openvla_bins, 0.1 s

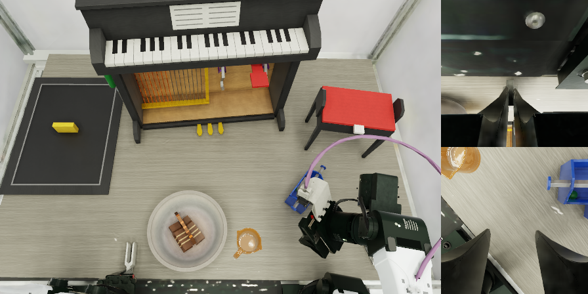R 202 194 707, -54 10 83, 61 -64 47, 54. L -221 308 744, -2 19 98, -100 2 -2, 8. Camera 826, 2 -43 -90

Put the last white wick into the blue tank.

137 129 130 125 140 133 158 126 124 119 129 126 129 0
